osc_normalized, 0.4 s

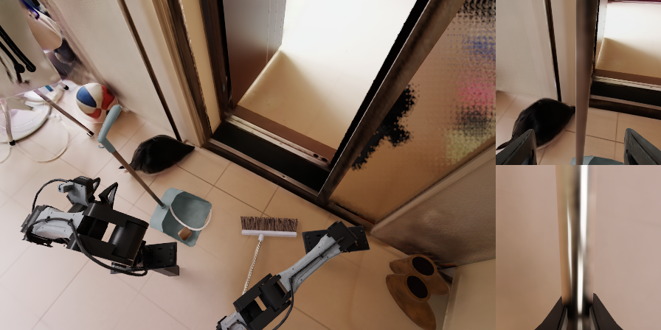R -279 75 88, -24 4 -97, 38 93 -5, 14. L 194 394 573, 90 -34 -27, -35 -94 0, 58. Camera -175 -26 1314, 47 -2 -88, -8 -100 -2

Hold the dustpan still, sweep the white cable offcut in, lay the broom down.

[-0.002, -0.003, -0.196, -0.006, -0.089, 0.002, 1.00, 0.000, 0.000, 0.000, 0.000, 0.000, 0.000, -0.20]
